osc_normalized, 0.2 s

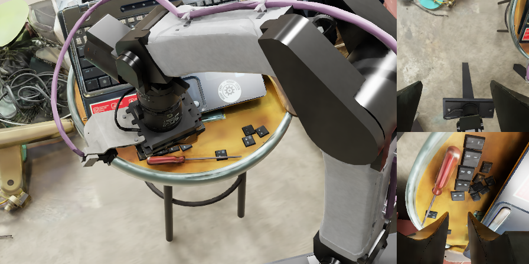R 258 -67 36, 3 0 -100, 97 25 3, 23. L 277 280 317, 47 2 -88, 3 -100 0, 87. Camera -120 4 713, 48 -12 -87, -23 -97 0

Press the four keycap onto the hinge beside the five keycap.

[0.015, 0.001, -0.030, -0.006, 0.001, -0.008, 0.49, 0.000, 0.000, 0.000, 0.000, 0.000, 0.000, -1.00]
